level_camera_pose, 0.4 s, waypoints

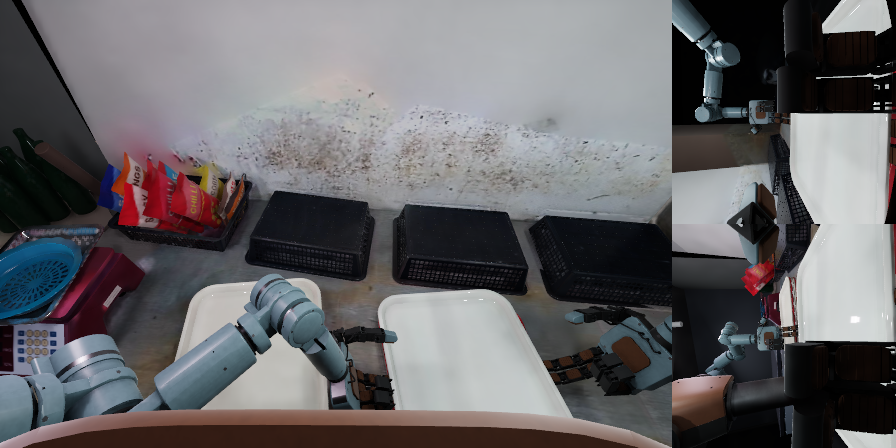R 469 627 290, -97 -20 10, 23 -84 50, 125, tips -77 -51 121, -118 -193 102, -94 -206 97, -14 -81 62, 5 -92 53. L 115 633 259, 96 -21 21, 27 88 -38, 126, tips -79 58 117, -112 200 96, -87 213 92, -12 82 60, 8 91 51. Base. Camera 806, 0 70 71, 100 0 0
R617657323403480510523416550125t500500500i500500500m500500500r500500500l500500500 L529658315596479521527588462126t500500500i500500500m500500500r500500500l500500500 B500500500

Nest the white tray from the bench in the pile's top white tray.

R617654323403479508523416549123 L529656315595478520528588462123r500500501
